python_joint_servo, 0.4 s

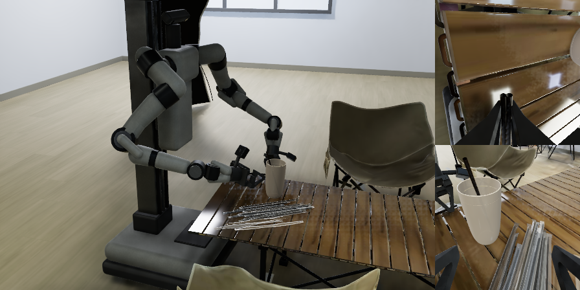R joints 35 43 2 -126 15 -3 -43, 411 -96 159, 53 81 -25, 84 -54 1, 89. L joints -3 47 -20 -89 72 59 -6, 395 215 24, 9 -54 -83, 6 -83 55, 9. Torso joints 400. Base. Camera 869 -1672 875, -34 88 -34, 93 36 0
right.servo_j([0.617, 0.756, 0.029, -2.206, 0.256, -0.049, -0.742])
right.gripper.move(0.089)
left.servo_j([-0.053, 0.818, -0.356, -1.545, 1.265, 1.028, -0.108])
left.gripper.move(0.009)
torso.move(0.400)
base.move(0.000, 0.000, 0.000)

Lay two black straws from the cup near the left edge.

left.servo_j([-0.066, 0.778, -0.364, -1.509, 1.238, 1.032, -0.101])
left.gripper.move(0.024)
